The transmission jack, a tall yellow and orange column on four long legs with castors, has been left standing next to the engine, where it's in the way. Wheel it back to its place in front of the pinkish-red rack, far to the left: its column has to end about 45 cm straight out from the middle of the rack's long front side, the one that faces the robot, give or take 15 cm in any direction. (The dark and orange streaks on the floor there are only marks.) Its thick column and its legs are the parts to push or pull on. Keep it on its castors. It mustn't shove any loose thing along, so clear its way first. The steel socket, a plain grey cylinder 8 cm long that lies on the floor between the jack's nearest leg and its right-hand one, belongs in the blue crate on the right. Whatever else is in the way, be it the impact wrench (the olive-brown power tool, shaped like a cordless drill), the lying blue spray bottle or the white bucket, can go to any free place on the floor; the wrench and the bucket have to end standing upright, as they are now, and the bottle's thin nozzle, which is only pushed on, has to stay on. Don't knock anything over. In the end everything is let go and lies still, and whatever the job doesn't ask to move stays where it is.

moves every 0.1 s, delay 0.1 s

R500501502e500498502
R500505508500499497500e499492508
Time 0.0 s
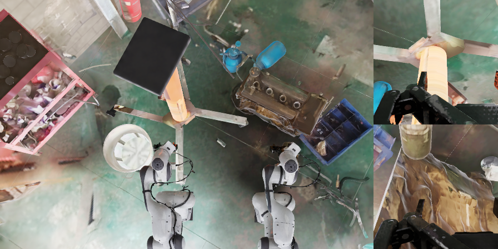C576 R597999338502588547400502500088e578999190 L418999343499588548400499501087e425999192

R500511517499498494500e498483517
R498518526499498492500e497474527
R495523533499496491500e497469535
R491529536499494489500e496467542
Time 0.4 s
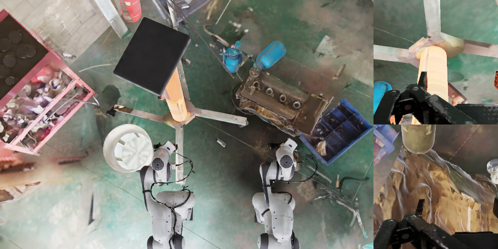C576 R596999347509588546401512495088e577993199 L418999343499588548400499501087e425999192

R484537538499491489500e496467549
R476544538500488490500e496468556
R466551536500486492500e497472562
R457556530499484494500e497476567
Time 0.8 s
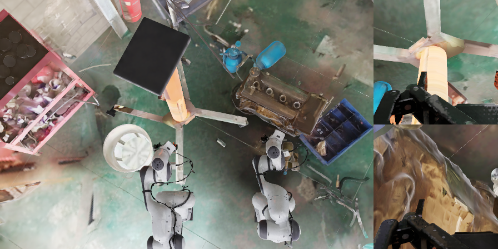C576 R585999362513587547406527477088e577981221 L418999343499588548400499501087e425999192

R447560523499482497500e498482570
R439562513499480501500e499488571
R433562502498480505500e500495570
R430558491498481508500e501501567
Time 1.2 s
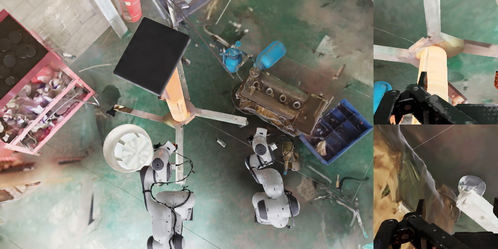C576 R559999367499589546417525450088e576976249 L418999343499588548400499501087e425999192

R429551482498482510500e501506562
R431543475498484512500e501510557
R437534472497487513500e501512550
R445523472498489512500e501513541
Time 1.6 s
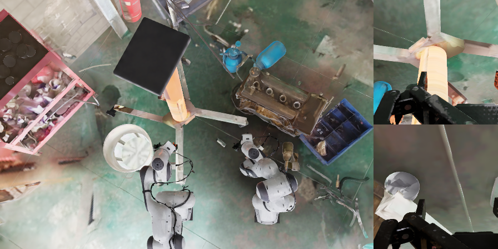C576 R530999357474588540429510430088e577979273 L418999343499588548400499501087e425999192

R457516475498491511500e503512532
R470510481498494508500e502510524
R483505488499497505500e502506514
R493500497e501502504
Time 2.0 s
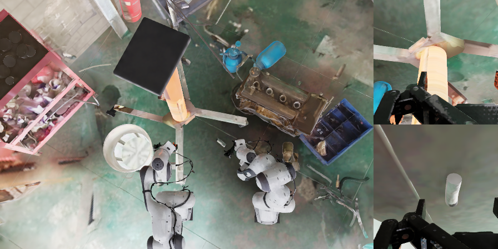C576 R516999348459585534436500423088e577983284 L418999343499588548400499501087e425999192

hold
hold
hold
hold
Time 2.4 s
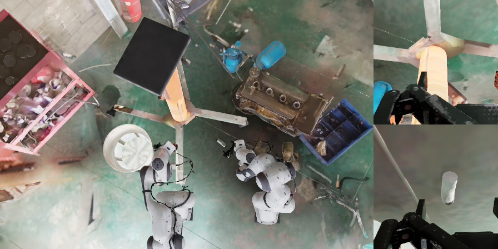C576 R515999348459585534436500423088e577983285 L418999343499588548400499501087e425999192

R498506503500500500472
R494512506499500500472
R490520511499500500476
R489522513500500500486
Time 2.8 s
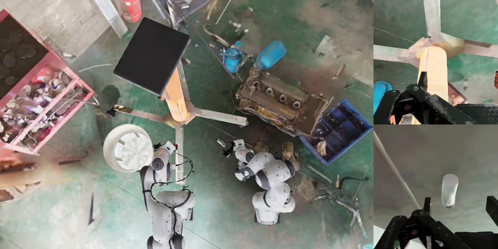C576 R513999350459585533436499423063e575986291 L418999343499588548400499501087e425999192

R489524513
R489524512
R491520512
R492517510
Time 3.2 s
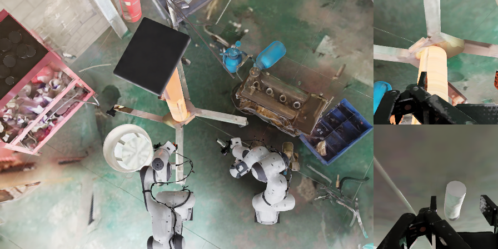C576 R509999354459585533436499423060e571994301 L418999343499588548400499501087e425999192

R494512507
R494510506
R497505504
R499502502
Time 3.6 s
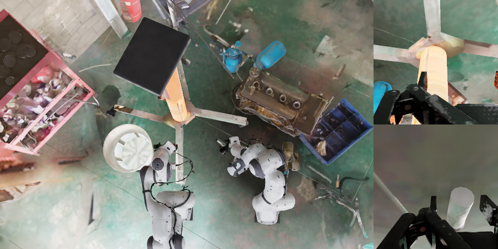C576 R507999357459585534436499423060e569998305 L418999343499588548400499501087e425999192

hold
hold
R500499500500500500460
R500499500500500500460
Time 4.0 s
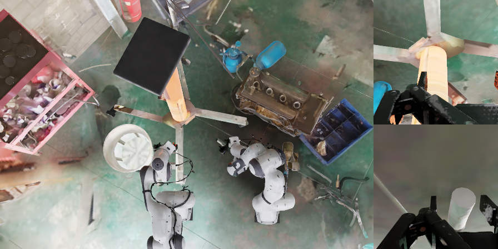C576 R507999357459585534436500423056e569999306 L418999343499588548400499501087e425999192

R500499500500500500460
R500499500500500500460
R500500499500500500465
R500501499500500500475
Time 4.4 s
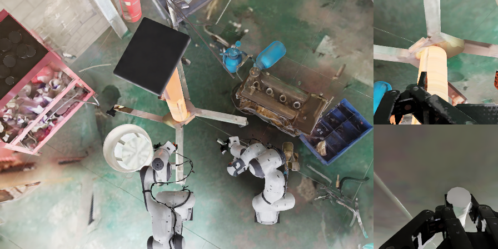C576 R507999357459585534436500423022e569999306 L418999343499588548400499501087e425999192

R500501500500500500478
R500501499500500500478
R500500499500500500478
R500501499
R500501500
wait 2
R500493500
R500485500
R502473500499500499490
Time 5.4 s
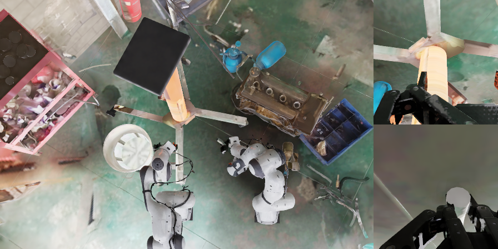C576 R507999356459585534436500423022e570996303 L418999343499588548400499501087e425999192

R504467501498500498490
R508467500496500496490
R509469500496500495490
R512470500495500493490
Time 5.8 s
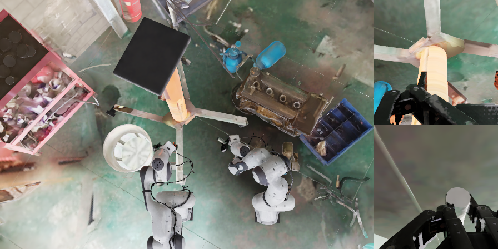C576 R510999356464589529435499424022e575987291 L418999343499588548400499501087e425999192

R513471500494500492490
R513475501494500493490
R510478502495499495490
R506486500497499497490
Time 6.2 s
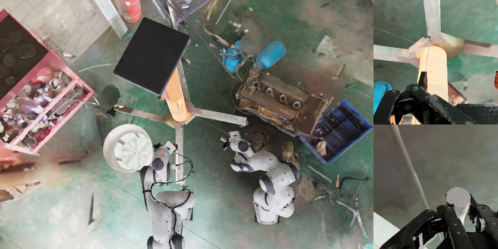C576 R514999356472593522435499424022e582981281 L418999343499588548400499501087e425999192

R503493501
R499498500
hold
R501498502
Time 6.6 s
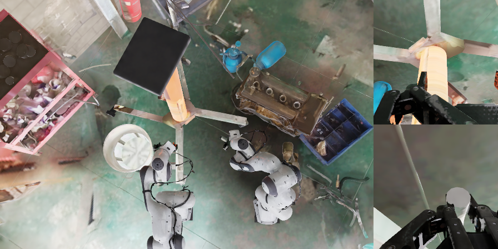C576 R515999356473594521436498423022e584980279 L418999343499588548400499501087e425999192

R501498502
R500498502
R500499501
hold
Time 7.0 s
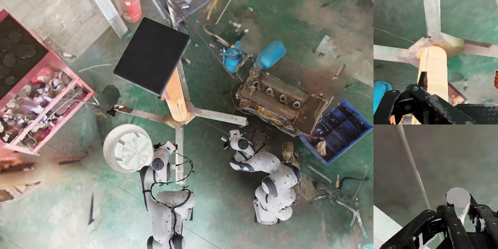C576 R515999356473594521436499424022e584980278 L418999343499588548400499501087e425999192

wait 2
R507494497501501500490
R515487494501502500490
R530477490500503499490
R537468486500504500490
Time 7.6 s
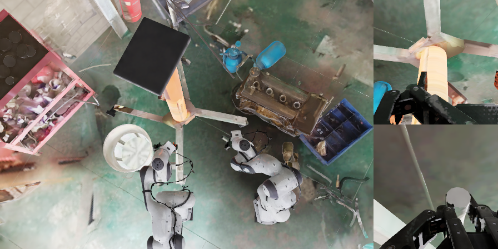C576 R519999355474594522434500425022e589979273 L418999343499588548400499501087e425999192

R546457484500506500490e579502449
R556448483502507500490e591509434
R563442483503507499490e593518420
R565440484504508498490e587528411
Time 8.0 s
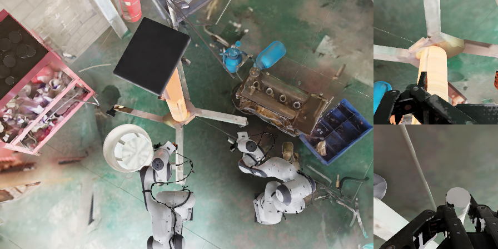C576 R531999349473594521430496428022e609982258 L418999343499588548400499501087e425999192

R563445483504508498490e573537412
R551457483503506499490
R534470484500504500490
R534468488500504499490
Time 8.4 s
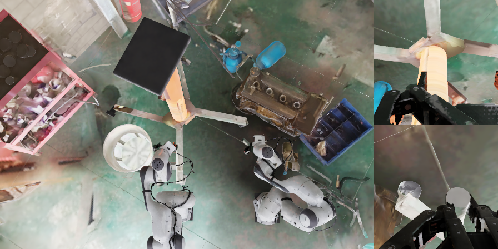C576 R553999343477593527424500436022e632996229 L418999343499588548400499501087e425999192

R540465486501504500490
R542466485501504500490
R536474487501504500490e512538466
R531479490e509530477
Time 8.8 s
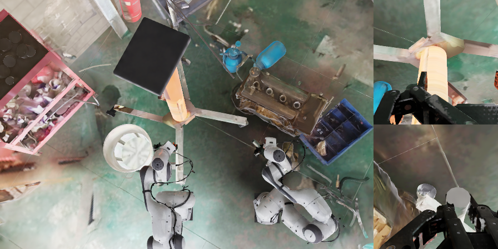C576 R569999337479593529420500441022e637999212 L418999343499588548400499501087e425999192

R527483492500502500490
R532484493
R534485492501502500490
R533487492
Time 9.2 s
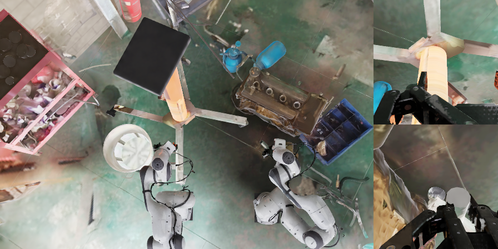C576 R581999334480593530418501443022e638999204 L418999343499588548400499501087e425999192

R533490492501502500490e501523485
R534492494e501520489
R535492495
R536495495
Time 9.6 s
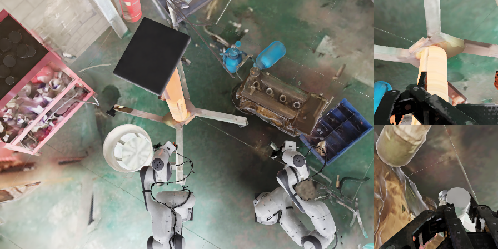C576 R597999331480593531417501444022e637999196 L418999343499588548400499501087e425999192

R537497494
R536499495
R536500496
R536502497
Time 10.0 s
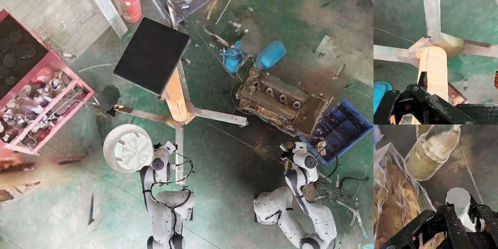C576 R610999329480593531417501444022e635999193 L418999343499588548400499501087e425999192

R536503496
R536503496501500501490
R537503496
R536503496
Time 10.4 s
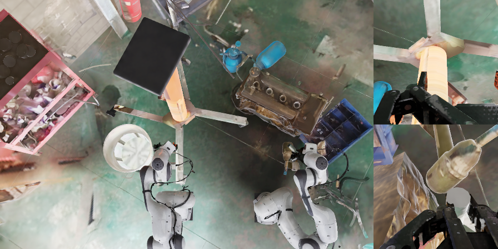C576 R624999327479593531417500444022e635999191 L418999343499588548400499501087e425999192

R536503496
R536503497501499500490
R537504497
R536504497
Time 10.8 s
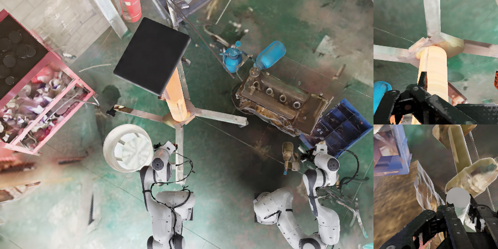C576 R639999326479592532418501443022e635999191 L418999343499588548400499501087e425999192

R536504497
R536505497
R536507499499499499490
R535509501
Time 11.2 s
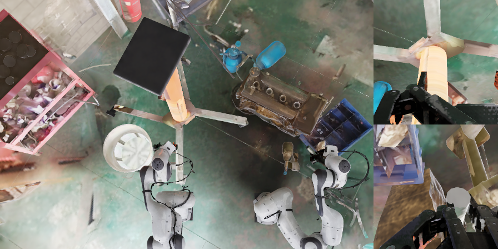C576 R653999325479592532418501442022e637999192 L418999343499588548400499501087e425999192

R535509502498500499490
R535512503497500499490e508490512
R535513504497499498490e509489514
R534513506497499497490
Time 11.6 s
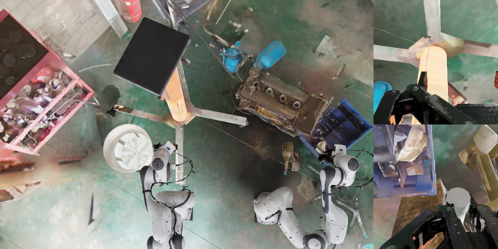C576 R667999326480594528419501441022e640999197 L418999343499588548400499501087e425999192

R532516508497500497490
R531519508496500497490
R530519509496499497490
R530519511495499497490
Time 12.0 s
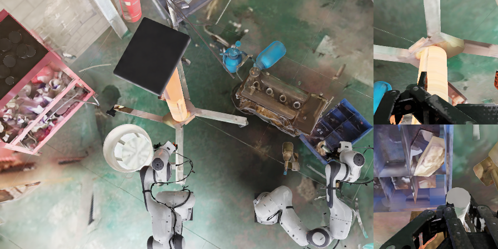C576 R679999329484596523420501440022e645999204 L418999343499588548400499501087e425999192

R529522512495500496490
R527523513495500496490
R524523514495499496490
R524524513494499496490e510491527
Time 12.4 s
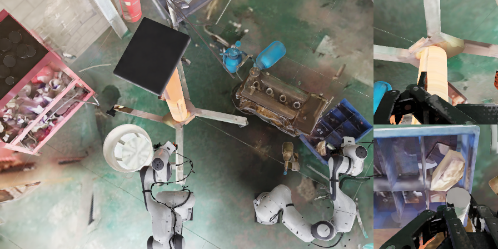C576 R689999334489598516421501439022e650999213 L418999343499588548400499501087e425999192

R523524515494500495490e510490529
R522523515494500495490
R518521512495500496490
R515519510496500497490
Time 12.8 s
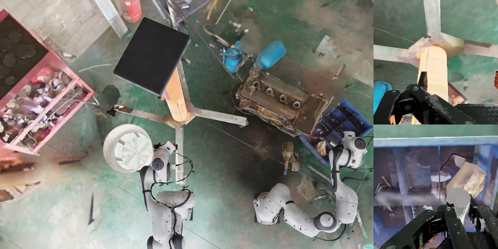C576 R697999340495600508421501438022e653999223 L418999343499588548400499501087e425999192

R513515507496500497490
R511511505497500498490
R507507503
R506506502498500499490
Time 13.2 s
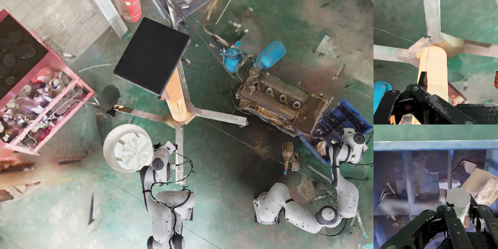C576 R700999343497600504422500438022e656999229 L418999343499588548400499501087e425999192

R506506501
R507508503498500498490
R507507503
R506507502498501498490
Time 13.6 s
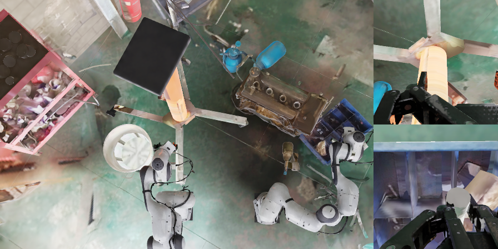C576 R702999345499600503422501437022e656999232 L418999343499588548400499501087e425999192

R506507502e500497508
R505505502
R503502500
R502501498
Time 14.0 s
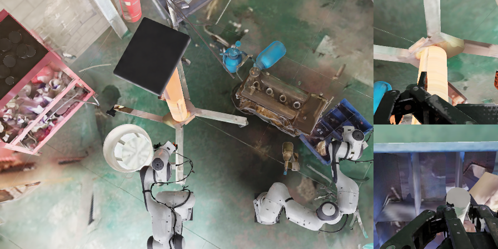C576 R703999346500600502422501438022e657999234 L418999343499588548400499501087e425999192

R501502498
R501502498
R501502498
hold
hold
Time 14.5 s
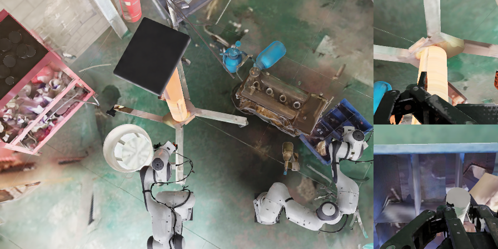C576 R703999345500600501422501438022e657999235 L418999343499588548400499501087e425999192

hold
R506506503499499500490
R512513507
R516522511
R516526512499500500490
R511530507
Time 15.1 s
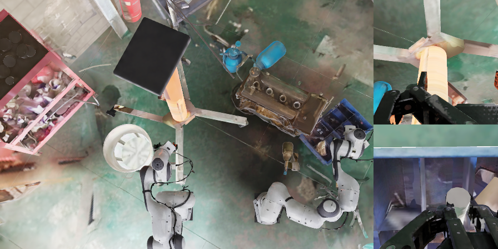C576 R709999348500600499422500437022e659999239 L418999343499588548400499501087e425999192

R505529504
R501519502
R501515500e500501501
R501514500e500499502
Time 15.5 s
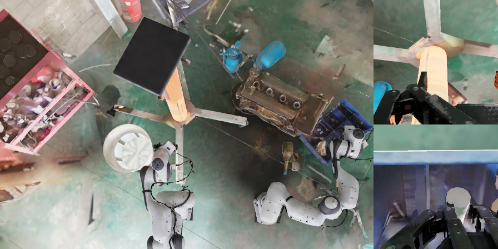C576 R710999349500600499422499437022e661999241 L418999343499588548400499501087e425999192

R500517501
R499514502
R500507502
R500506501
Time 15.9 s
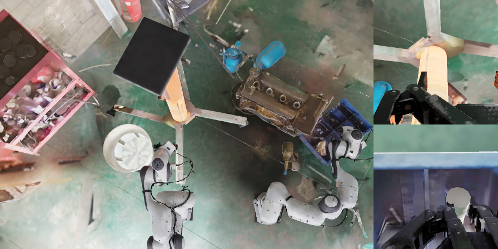C576 R710999349500600499422499437022e661999242 L418999343499588548400499501087e425999192

R501507501
R500508501
R500508502
R500507501
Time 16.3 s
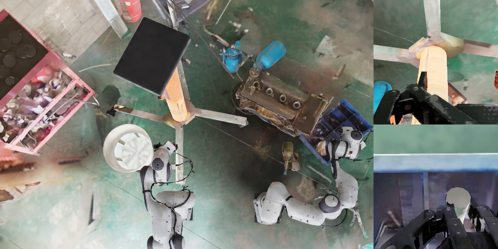C576 R710999348500600499422499437022e661999242 L418999343499588548400499501087e425999192

R500508501
R501505501
R501502502
hold
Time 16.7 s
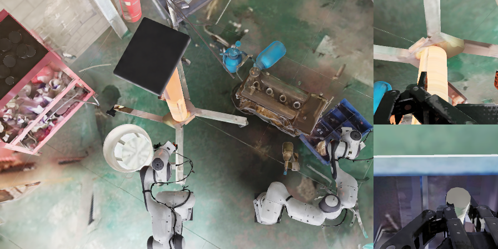C576 R710999348500600499422499437022e662999242 L418999343499588548400499501087e425999192

hold
hold
R500500501500500500515
R500500501500500500515
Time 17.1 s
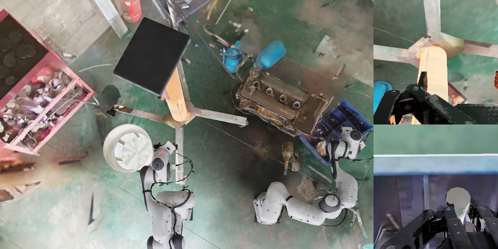C576 R710999349500600499422499437022e662999243 L418999343499588548400499501087e425999192

R500500500500500500515
R500501500500500500508
hold
hold
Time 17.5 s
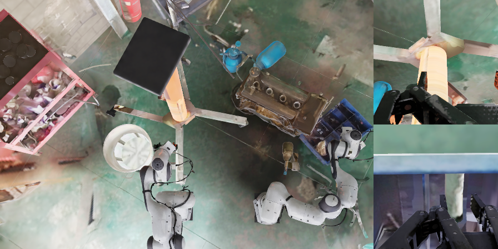C576 R710999349500600499422500437037e661999243 L418999343499588548400499501087e425999192

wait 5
R499491500
R499481500
R499470499
R499466498
